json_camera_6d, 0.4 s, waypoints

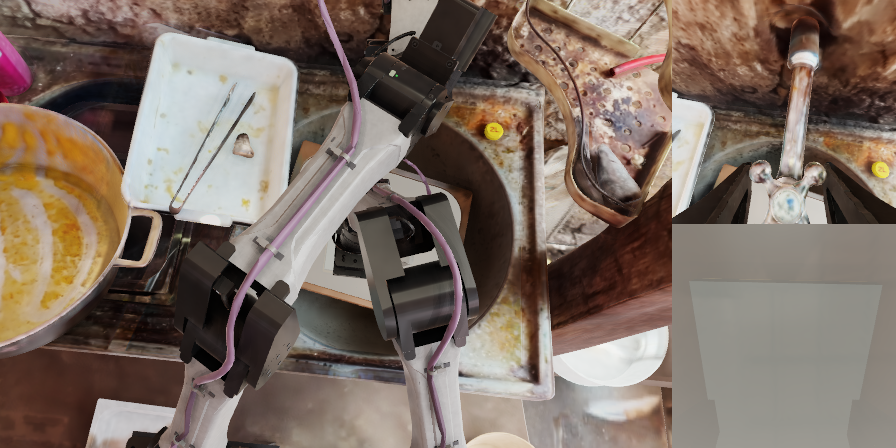R 33 51 993, -2 33 94, -10 94 -33, 70. L 82 -215 717, -2 -48 87, 100 -3 1, 41. Camera 851, 1 -34 -94
{"right": {"position": [0.033, 0.051, 0.993], "rotation": [0.994, 0.107, -0.011, -0.105, 0.938, -0.330], "gripper": 0.070}, "left": {"position": [0.082, -0.215, 0.717], "rotation": [-0.017, -0.874, -0.485, 1.000, -0.026, 0.013], "gripper": 0.041}}

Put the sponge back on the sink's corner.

{"right": {"position": [0.047, 0.048, 0.905], "rotation": [0.997, 0.055, -0.056, -0.072, 0.931, -0.358], "gripper": 0.066}, "left": {"position": [0.082, -0.215, 0.717], "rotation": [0.025, -0.875, -0.484, 0.999, 0.034, -0.009], "gripper": 0.000}}
